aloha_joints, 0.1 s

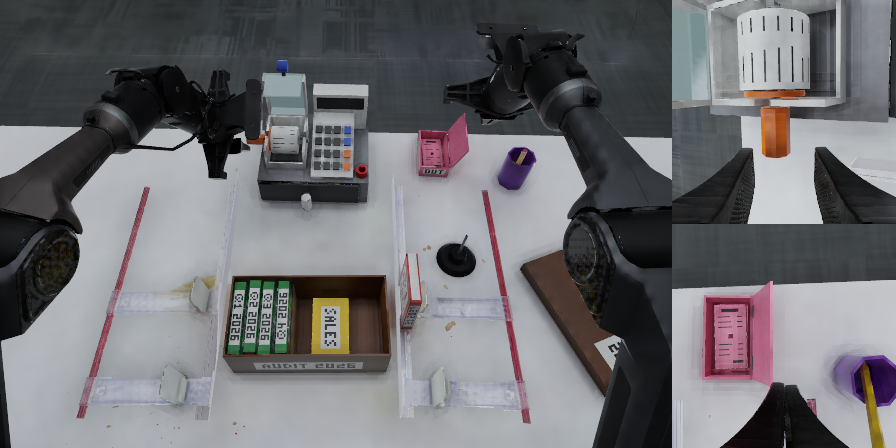R joints 4 127 -112 -5 53 9, 553 -279 162, 41 -4 -91, -7 -100 1, 0. L joints -14 128 -110 -16 44 87, 548 112 123, 47 -28 -84, -87 3 -50, 32. Camera 13 -38 692, 54 0 -84, 0 -100 0
[-0.239, 2.237, -1.912, -0.283, 0.762, 1.518, 0.32, 0.071, 2.218, -1.961, -0.081, 0.929, 0.152, 0.00]

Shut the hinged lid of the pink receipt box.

[-0.239, 2.237, -1.912, -0.283, 0.762, 1.518, 0.32, 0.044, 2.336, -2.071, -0.056, 0.921, 0.116, 0.00]
